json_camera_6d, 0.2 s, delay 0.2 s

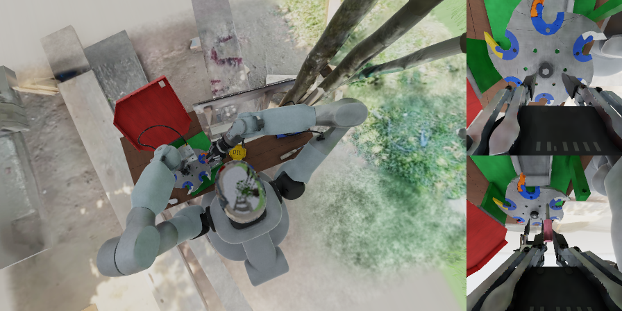R -125 26 976, -60 50 63, 53 83 -15, 16. L -242 65 1057, 1 19 98, 54 82 -16, 49. Camera 1626, 0 -18 -98
{"right": {"position": [-0.125, 0.026, 0.976], "rotation": [0.597, -0.243, 0.765, 0.531, 0.834, -0.149], "gripper": 0.016}, "left": {"position": [-0.242, 0.065, 1.057], "rotation": [0.839, -0.535, 0.098, 0.544, 0.823, -0.165], "gripper": 0.049}}

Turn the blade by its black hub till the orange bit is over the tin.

{"right": {"position": [-0.167, 0.054, 0.984], "rotation": [0.596, -0.243, 0.765, 0.530, 0.835, -0.148], "gripper": 0.000}, "left": {"position": [-0.280, 0.077, 1.028], "rotation": [0.842, -0.537, 0.042, 0.537, 0.831, -0.144], "gripper": 0.060}}
